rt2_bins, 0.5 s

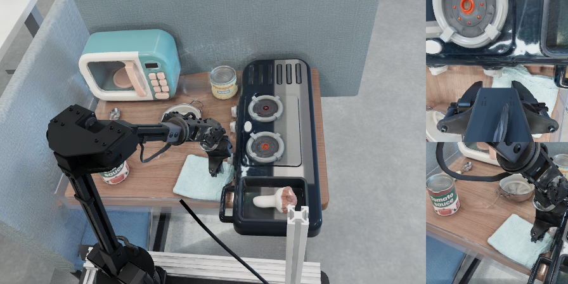R 278 -130 41, 25 -7 -97, -97 5 -25, 39. Camera -205 -248 744, 59 15 -79, 8 -99 -13

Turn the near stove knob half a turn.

0 132 128 130 131 204 130 56
